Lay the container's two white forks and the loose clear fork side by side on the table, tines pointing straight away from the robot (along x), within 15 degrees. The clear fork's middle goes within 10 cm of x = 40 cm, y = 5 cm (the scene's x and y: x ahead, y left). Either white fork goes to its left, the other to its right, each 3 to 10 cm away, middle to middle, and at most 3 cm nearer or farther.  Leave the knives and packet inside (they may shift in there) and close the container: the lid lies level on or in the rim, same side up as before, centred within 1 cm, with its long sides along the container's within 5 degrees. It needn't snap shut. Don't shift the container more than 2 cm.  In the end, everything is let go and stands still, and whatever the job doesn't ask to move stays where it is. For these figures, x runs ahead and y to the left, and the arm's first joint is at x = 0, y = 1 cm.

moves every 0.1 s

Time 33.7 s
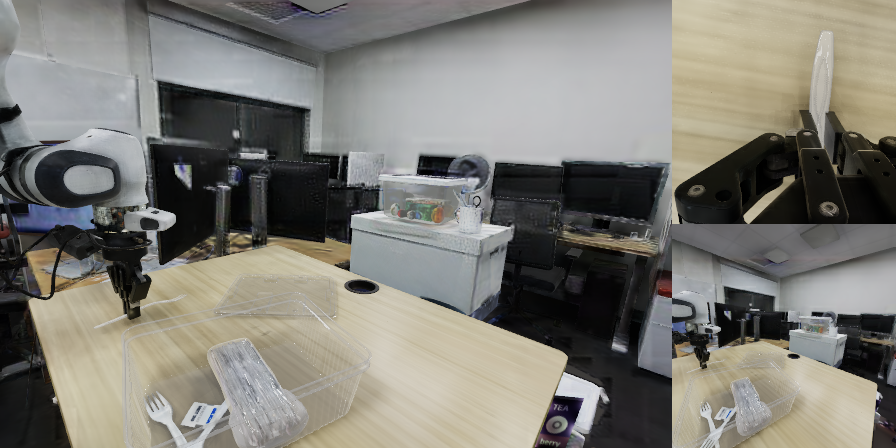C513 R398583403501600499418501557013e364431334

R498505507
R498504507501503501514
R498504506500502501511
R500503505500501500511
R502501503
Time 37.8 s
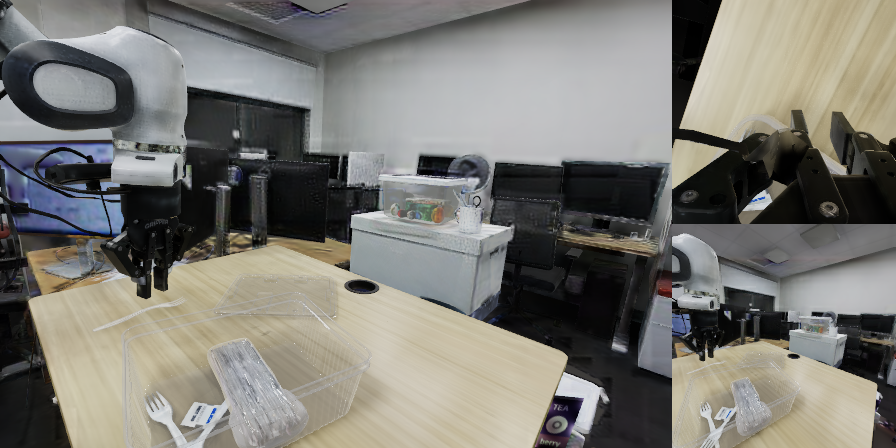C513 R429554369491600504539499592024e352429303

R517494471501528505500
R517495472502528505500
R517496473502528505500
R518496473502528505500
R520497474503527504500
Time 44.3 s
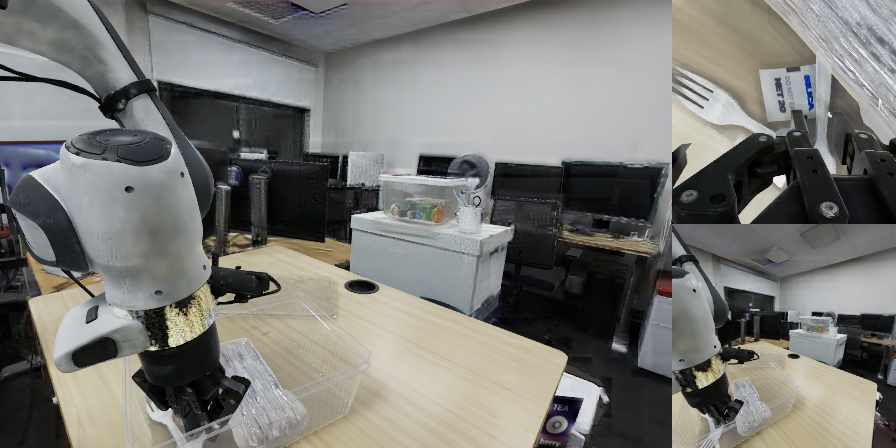C513 R460583337505597523598501478024e382433324

R505498505
R504498504
R503499502500499500475
R501500501500500500475
R500500499500500500477
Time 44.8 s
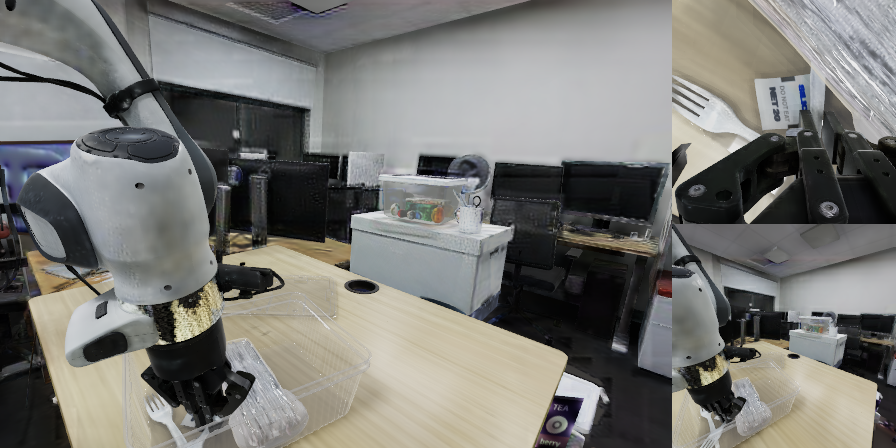C513 R461583339505597523598500479010e382433325

R500500499500500500487
R500500498500500500491
R500500499500500500491
R500500499500500500491
hold
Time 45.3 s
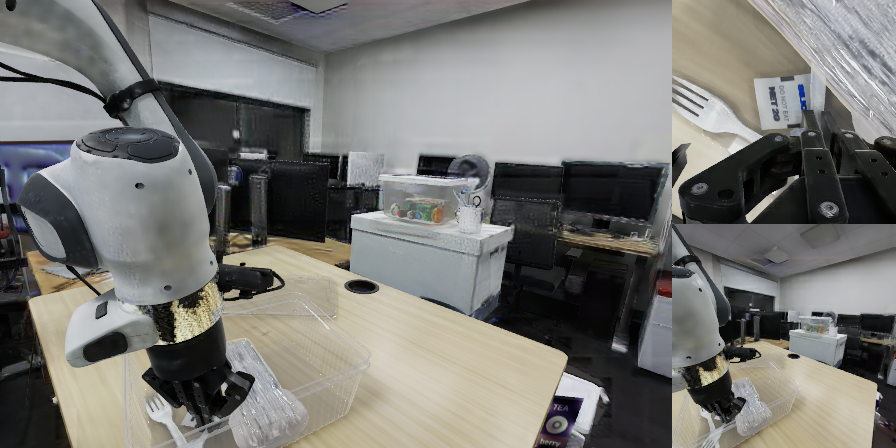C513 R461583339505597523598500479008e382433325

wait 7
R499499500
R499498500499500501491
R499496500497500501491
R499493500495500502491
R499490501494501502491
R499488503494501502491
R496487505496494501491
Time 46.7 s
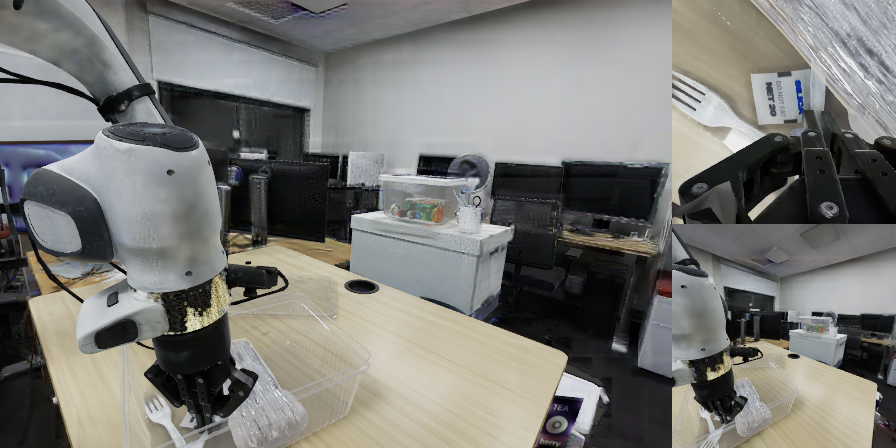C513 R462582338503599516598500481008e382433325

R493486507497487501491
R490487508498481501491
R488487509499477502491
R487487510500474502491
R487486510500472501491
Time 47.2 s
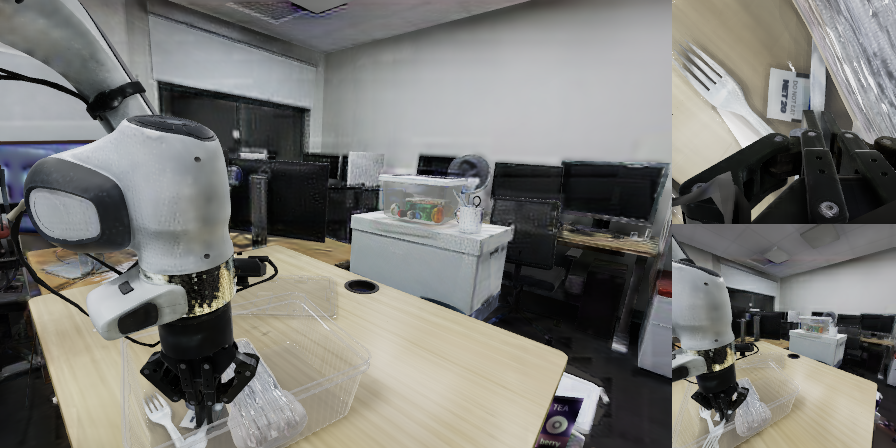C513 R460581339500599512600500506008e380432323

R488483509501473501491
R488481509501474501491
R490471508502478502491
R492462507503482502491
R495451505504486502491
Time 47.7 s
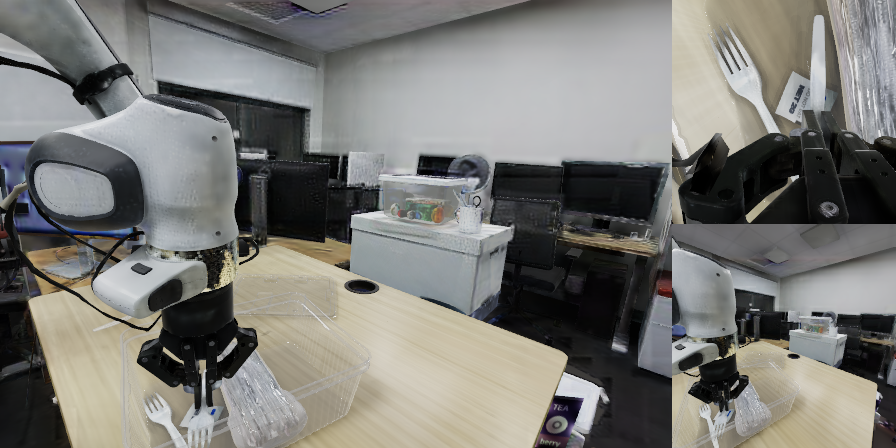C513 R459575342496599512594500533008e376431320

R496445503504489502491
R496442501505490502491
R495441500505490502491
R493446501504489503491
R490451503503488503491
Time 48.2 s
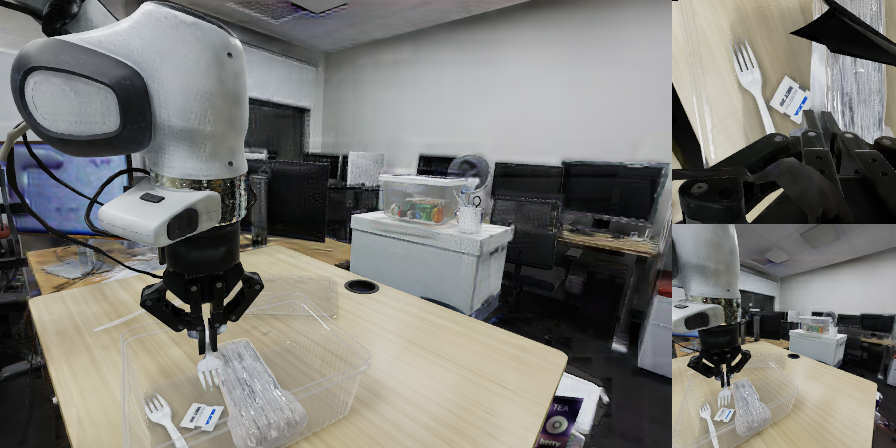C513 R459557344492598518589499545008e366429311

R486462508501484502491
R482470511500482502491
R476481518500478502491
R472488524499475501491
R470493527499473501491
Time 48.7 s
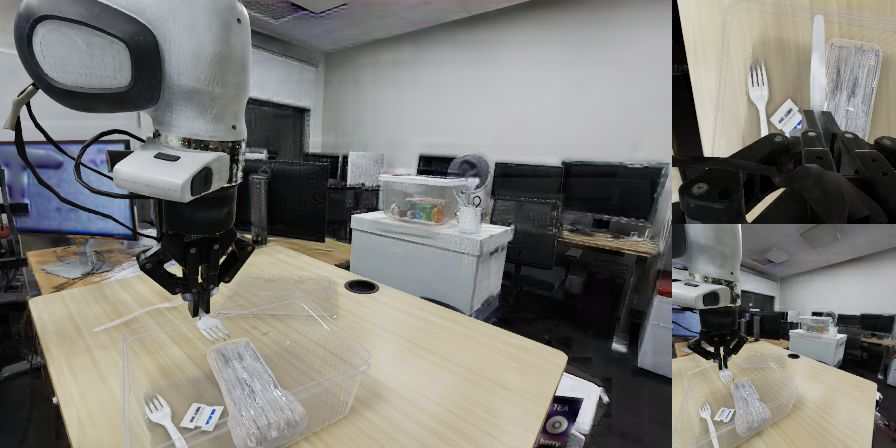C513 R454549351486597518575499566008e362428308

R468495527498472501491
R467496526498472501491
R467496525498472500491
R467496525498471500491
R466496524498471500491
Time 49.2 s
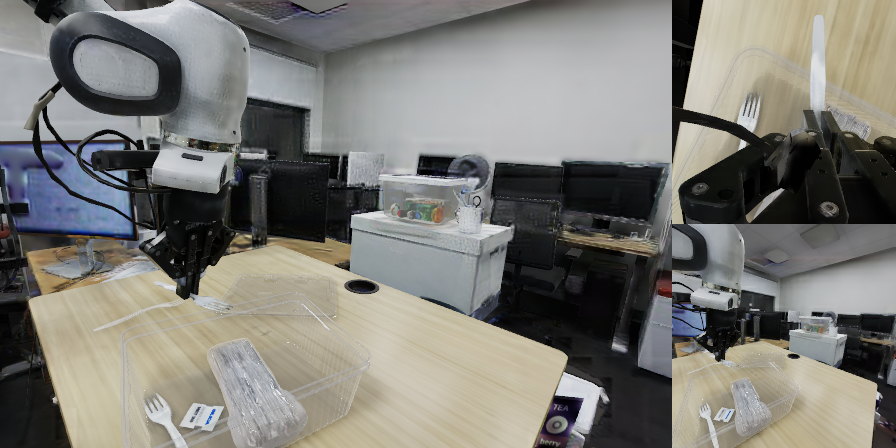C513 R444550363480597512548499588008e362428310

R466497524498472500491
R466497523498472500491
R467498522498472500491
R468498521498472500491
R470502520498471500491
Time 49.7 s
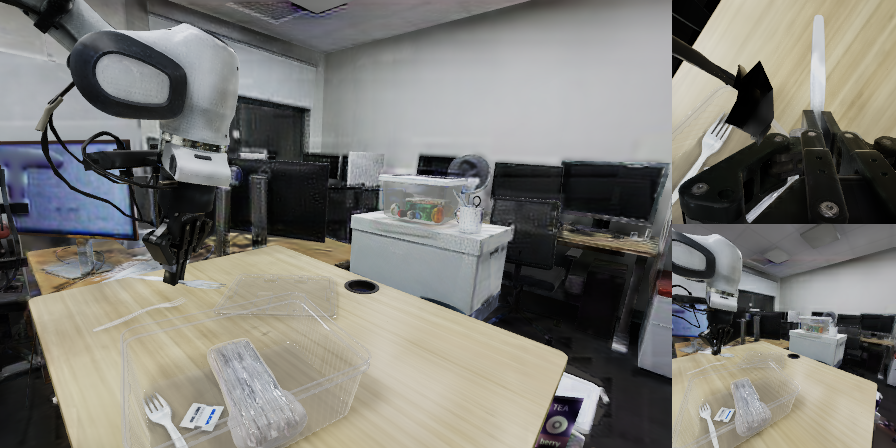C513 R434550374477597505514498599008e362428312

R471505519498471500491
R473511518497471500491
R475516517497472500491
R478521516496472500491
R481525517497472499491
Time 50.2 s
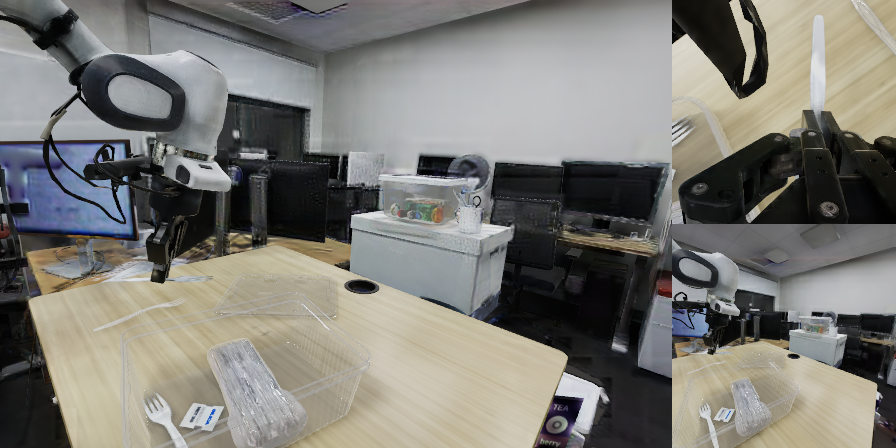C513 R423555383475597497479498598008e363428316

R484527518497472498491
R486528520498471498491
R486528521498471498491
R487527522498471497491
R487527523498472497491
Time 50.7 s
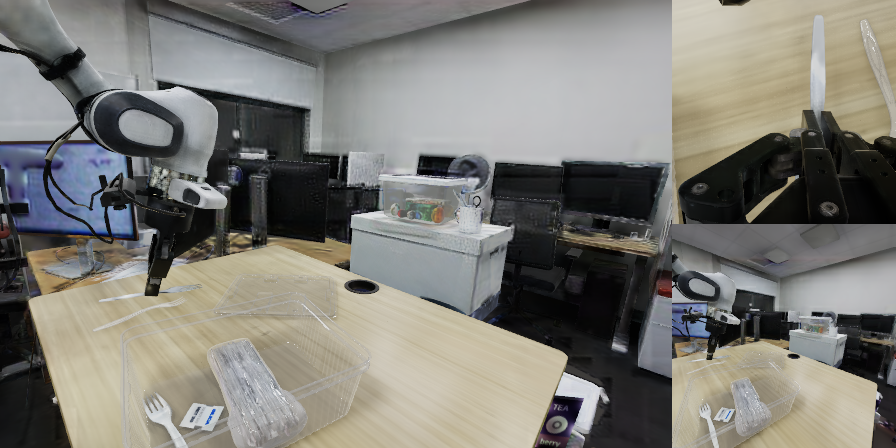C513 R415565390478597488446498584008e366430326

R487526524499472497491
R488527523499473498491
R491526520499476498491
R496520515499482498491
R499518511499487497491
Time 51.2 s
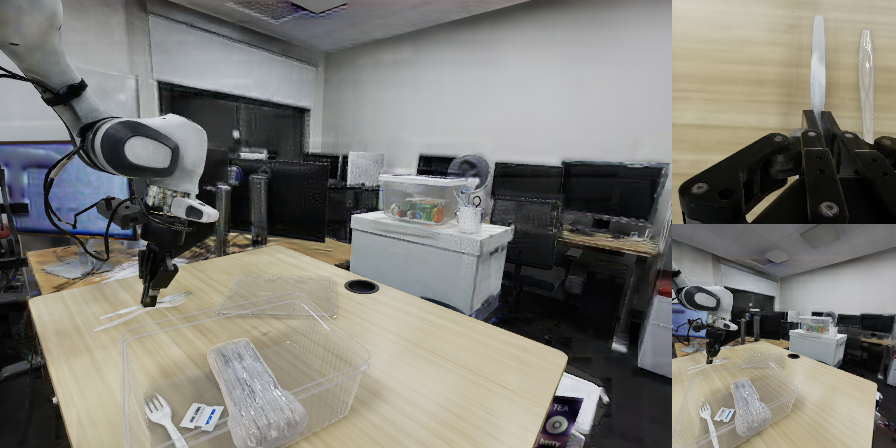C513 R409574397482597482424498565008e368432335

R501517508499491497491
R501515507499493497491
R501513506500494498491
R502511505500495498491
R503510504500497498491
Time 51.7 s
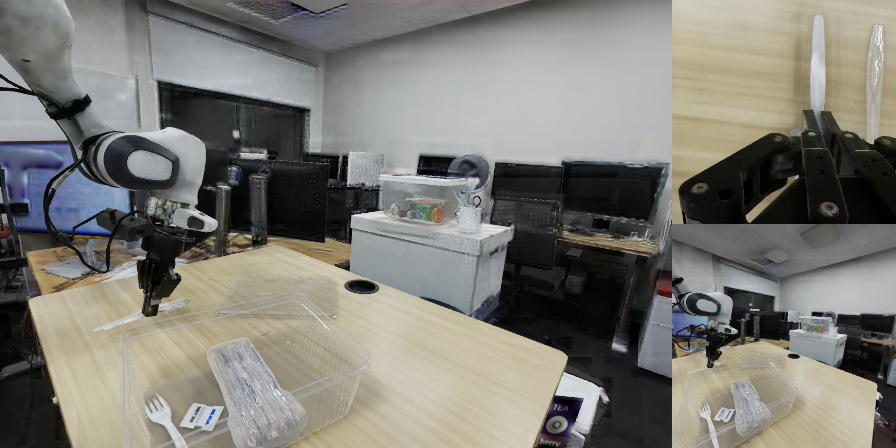C513 R409579398484597480420498560008e370434340

R503509504500498498491
R502507504
R501506504
R501505504
R501504505
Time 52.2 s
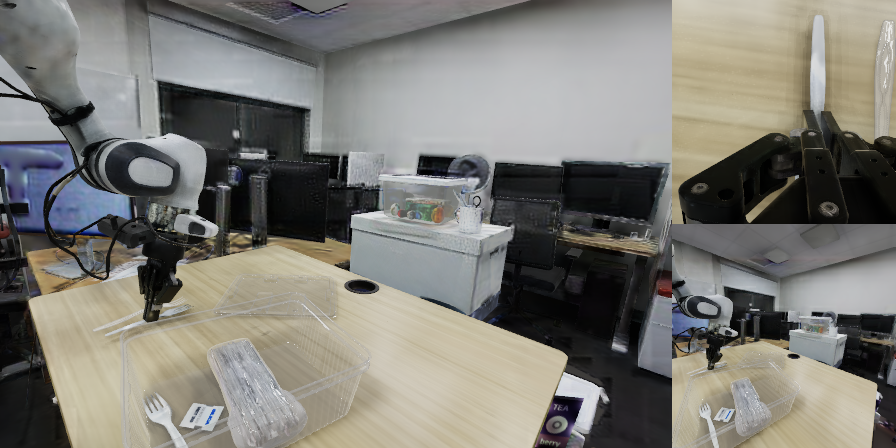C513 R409582398484597480420499560008e371435342

R501504505
R500503505
R500502505
R500501504
R500500505
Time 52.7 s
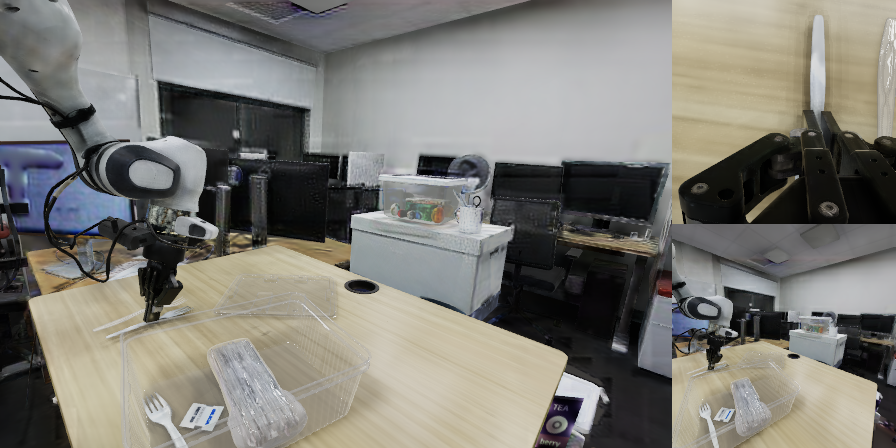C513 R409583398484597480420499559008e371435343

R500500505501499498514
R500500503500499499514
R501500501500500499514
R502500499499500499507
R503500499
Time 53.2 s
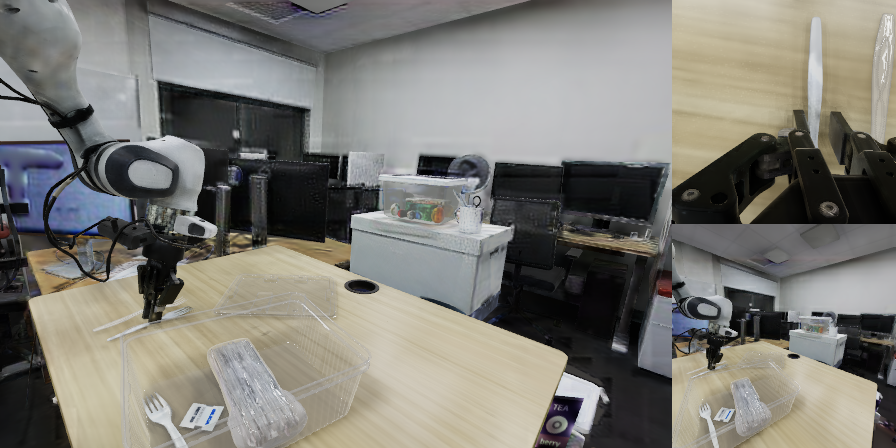C513 R409583400485597480419499558022e371435343

R502500499
hold
hold
hold
hold
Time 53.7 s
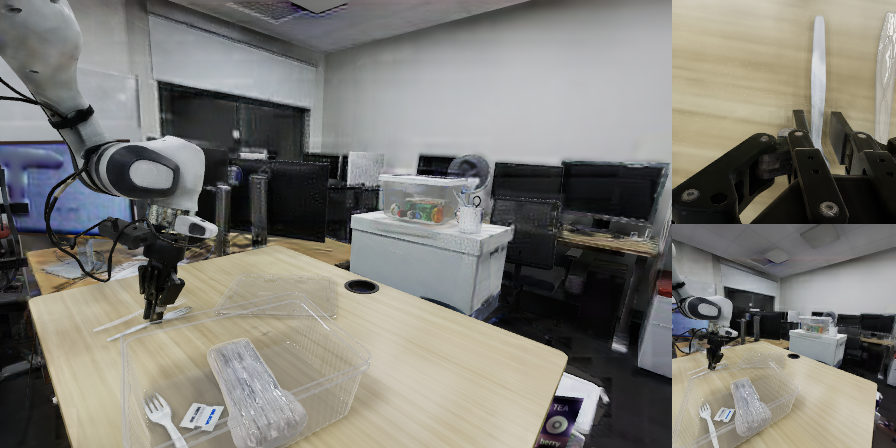C513 R409583399486597480419500558023e371435343

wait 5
R500496499
R500492499
R501482497500499500500
R502473494500498500500
R507465485501493500500
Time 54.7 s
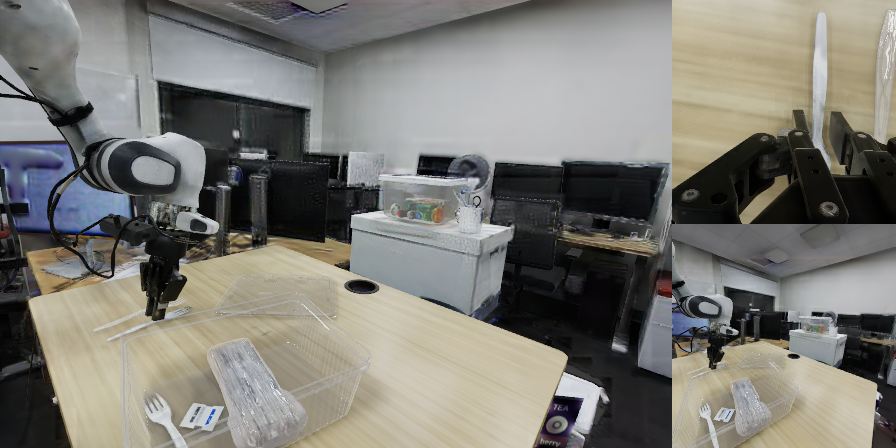C513 R411581400487597480418501557023e371434341

R511459478502489500500
R515458470503485501500
R516459463504483501500
R516461460504481501524
R514462459504480501524
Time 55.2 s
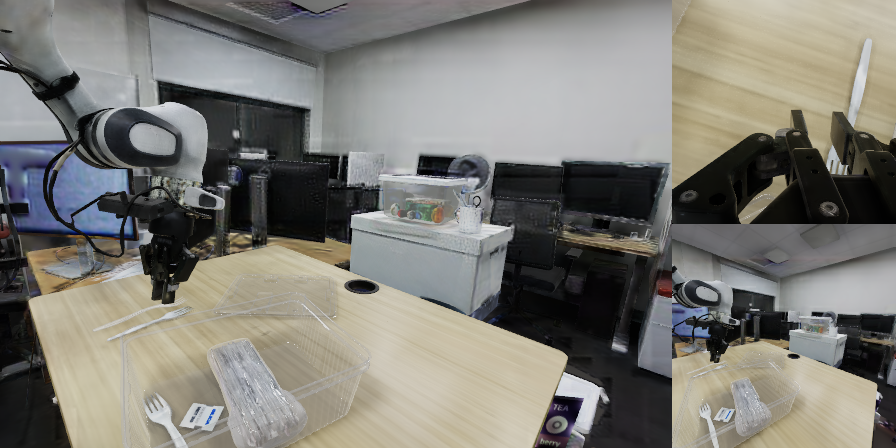C513 R420568392493598480409502542029e367430330

R513463460504480502522
R512464461504479502513
R513467461504479502500
R513470461505479502500
R513476460505479502500
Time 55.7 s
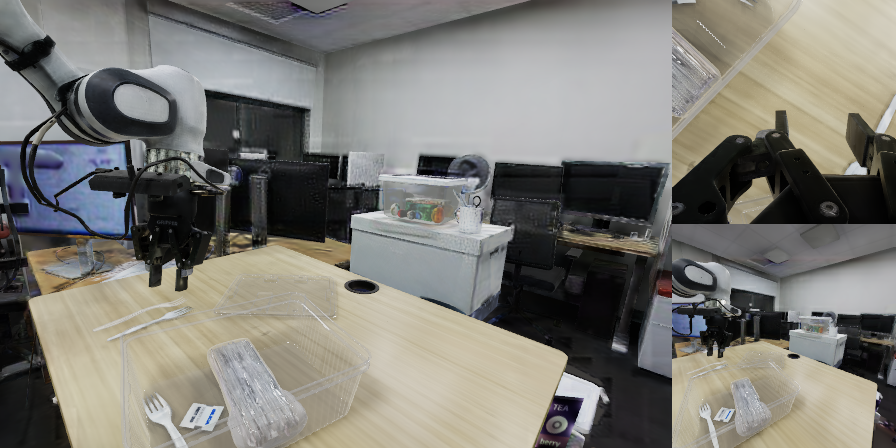C513 R429557380498598482402501520047e362428317

R514480459505479503500
R515486458505479503500
R516491458505479503500
R517495458505479503500
R518498459505479503500
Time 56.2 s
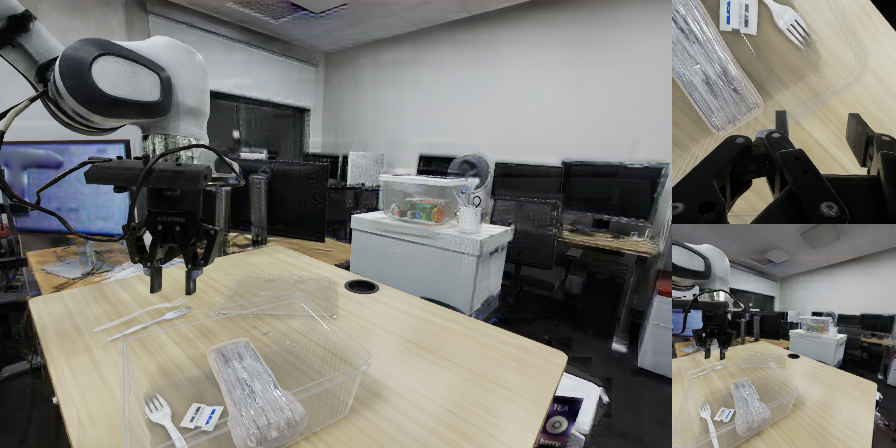C513 R439552365500599485400499497047e359428308

R519500461506478503500
R520501463506478502500
R521502464507478502500
R521503465507478502500
R522503466507478502500
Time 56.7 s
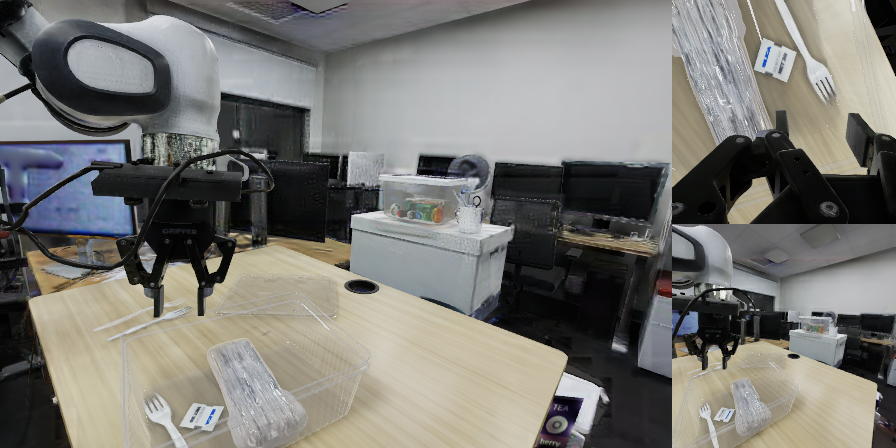C513 R448552351500599487403496475047e360429304

R523502466507479501500
R524502467507479501500
R526502467506479501500
R525508471506478502500
R523514475505479502500
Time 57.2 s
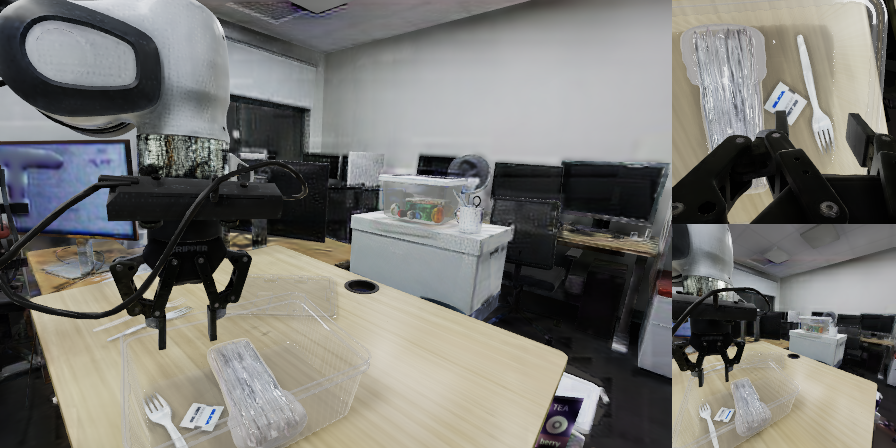C513 R457553336499600493413496451047e361429301

R517514485504484502500
R512519493504486502500
R510520499504488501500
R509521500504489501500
R508519500503490501500
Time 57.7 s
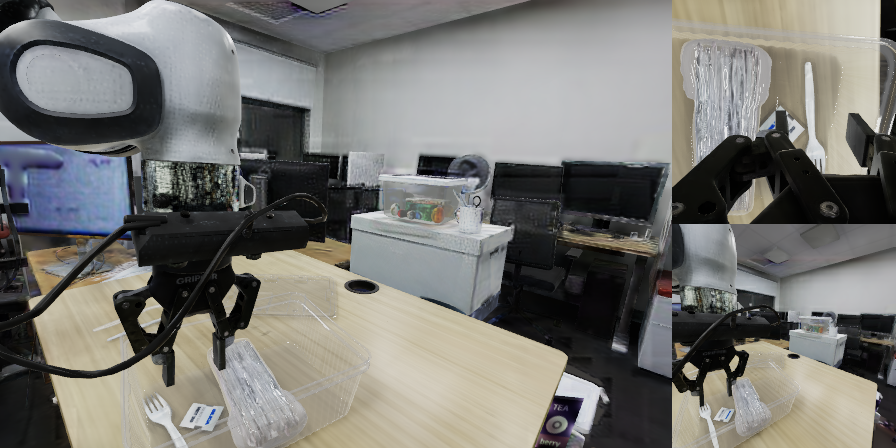C513 R461559331498600494421495439047e366429305

R506515500503492501500
R506513502503493501500
R505511502504494500500
R505511503504494500500
R505511502504494500500
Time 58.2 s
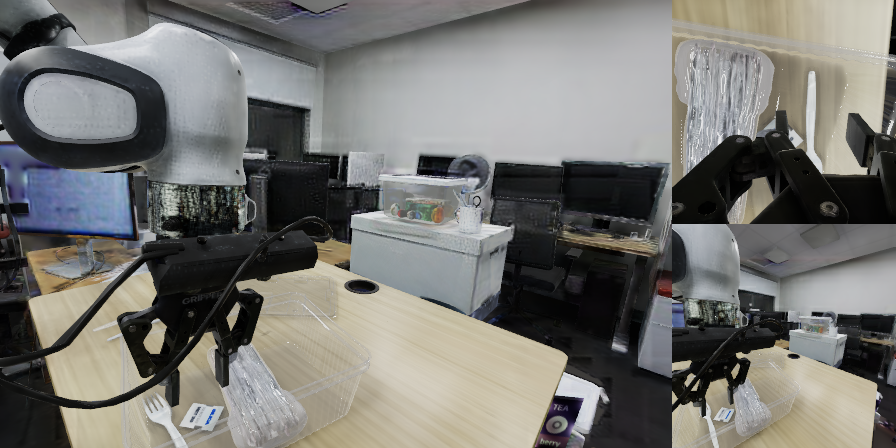C513 R462563330497600495426495433047e370429309

R504511502504494500500
R504508503503496500500
R503505503503497500500
R503503504503498500500
R503501505503498499500
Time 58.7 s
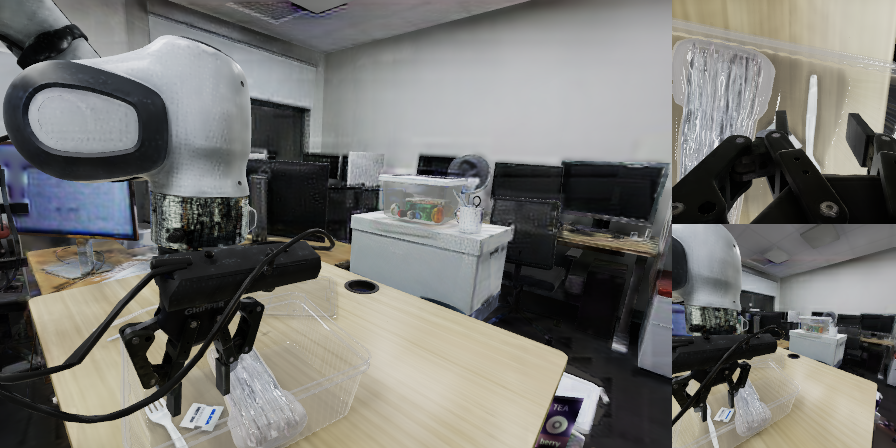C513 R462565329497600495427494432047e372429311

R502501504503498499500
R502501504503498499500
R501501504503499500500
R500501502
hold
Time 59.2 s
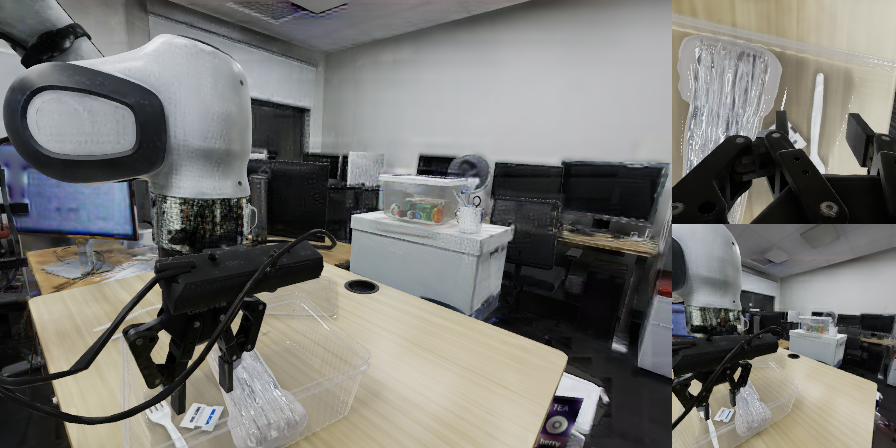C513 R463566330497600497428496431047e372430311

hold
hold
hold
R499506500
R498512500
R497524498
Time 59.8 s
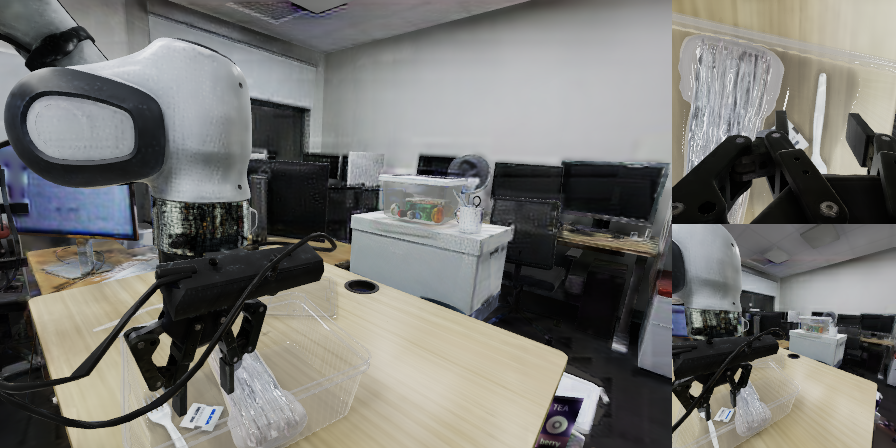C513 R463567330497600499428497431047e373430313

R495531497
R496529496
R497527496
R499524497
R499521499
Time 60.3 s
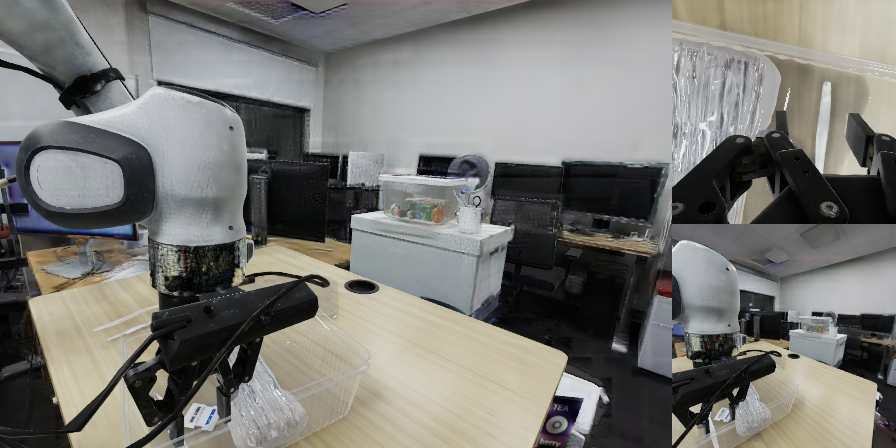C513 R462576330497600499428497431047e378431322

R499518500
R498515501
R498513501
R499512501
R499509501
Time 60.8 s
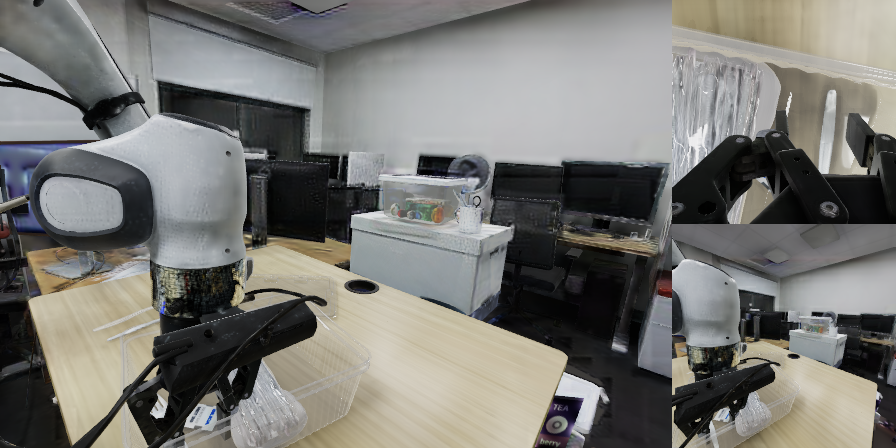C513 R462581329497600497428496431047e381433328

R499507501
R499506501
R500505501
R500505501
R500504501
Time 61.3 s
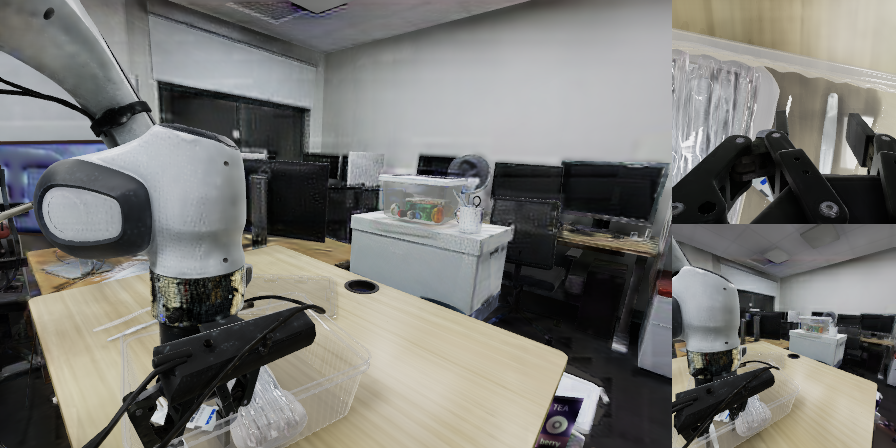C513 R462583329498600497428496431047e382434331

R500503502
R500502502
R500501503
R500501502
R500500502
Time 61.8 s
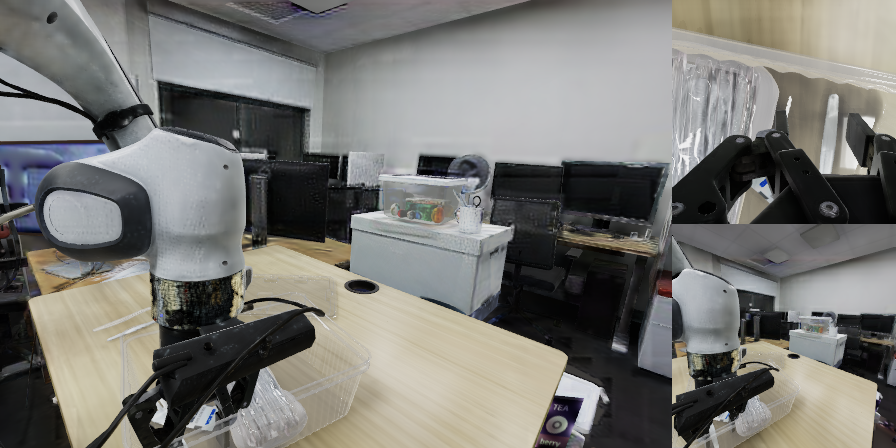C513 R462584329497600497428496431047e383435331

hold
hold
hold
hold
hold
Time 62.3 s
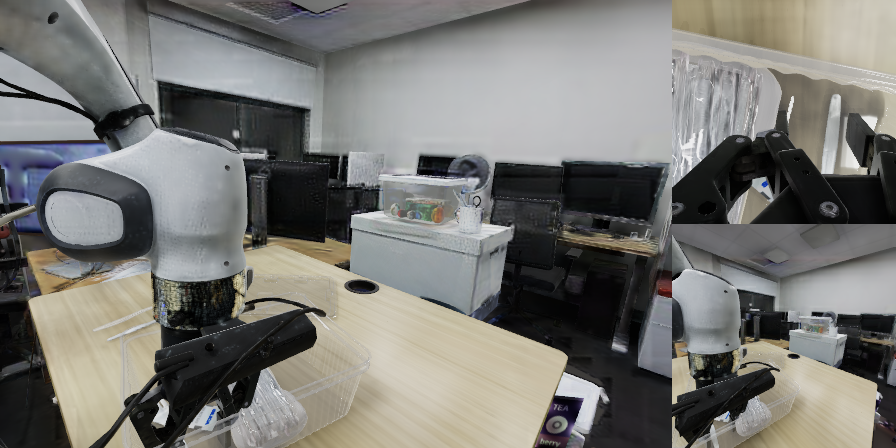C513 R462584329497600497428496431047e383435331

hold
R499500501500501500460
R499500501500501500460
R499500501500501500460
R499500501500501500464
